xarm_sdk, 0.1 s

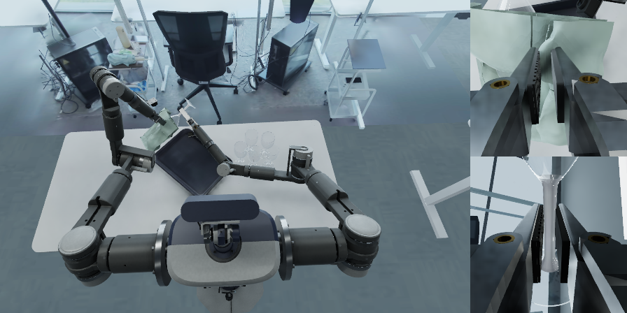R 642 186 387, 73 60 31, -43 5 90, 8. L 545 260 450, 17 -30 -94, -77 -64 6, 8. Camera -106 -24 1313, 48 -2 -88, -4 -100 0
right.set_servo_cartesian([642.0, 185.7, 387.3, 70.8, 17.3, 123.7])
right.set_gripper_position(96)
left.set_servo_cartesian([545.0, 259.9, 449.9, 176.2, -19.8, -49.1])
left.set_gripper_position(94)

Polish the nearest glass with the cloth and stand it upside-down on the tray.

right.set_servo_cartesian([642.9, 183.6, 388.2, 70.7, 16.8, 123.5])
right.set_gripper_position(0)
left.set_servo_cartesian([555.6, 267.1, 441.6, 177.7, -19.7, -49.0])
left.set_gripper_position(0)
